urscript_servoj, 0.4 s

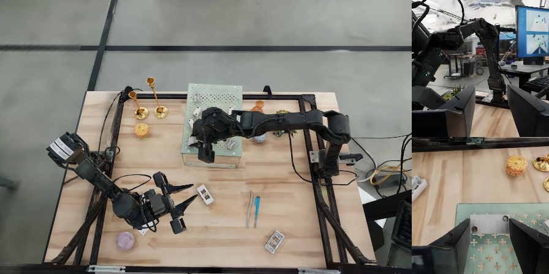R joints -7 109 86 -19 -2 -3, 62 66 185, 6 75 -66, 100 -7 1, 35. L joints -41 103 47 78 -64 23, -146 59 278, 40 -90 18, -91 -42 -4, 30. Camera -310 10 1022, 42 1 -91, 1 -100 -1
servoj([-0.1237, 1.8965, 1.4928, -0.3351, -0.0400, -0.0488]) # right
rq_move(143) # right
servoj([-0.7214, 1.7966, 0.8153, 1.3610, -1.1132, 0.3948]) # left
rq_move(161) # left

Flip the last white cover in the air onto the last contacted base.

servoj([-0.1215, 1.9051, 1.4879, -0.3205, -0.0362, -0.0515]) # right
rq_move(255) # right
rq_move(159) # left
